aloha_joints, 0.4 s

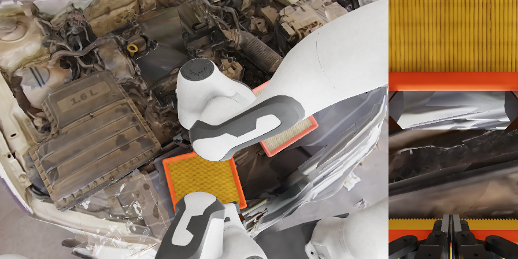R joints -5 18 46 -138 -11 146 0, 341 -47 73, -13 4 -99, 7 -100 -5, 1. L joints -128 29 44 -143 16 161 -151, 129 -58 11, 42 7 -91, 7 -100 -4, 85. Camera 39 16 896, 39 -8 -92, -20 -98 0
[-2.241, 0.509, 0.764, -2.490, 0.274, 2.805, -2.637, 1.00, -0.094, 0.322, 0.800, -2.405, -0.197, 2.549, 0.005, 0.02]

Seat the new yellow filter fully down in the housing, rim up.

[-2.422, 0.413, 0.945, -2.508, 0.272, 2.696, -2.599, 1.00, -0.186, 0.162, 0.934, -2.448, 0.004, 2.461, -0.112, 0.00]
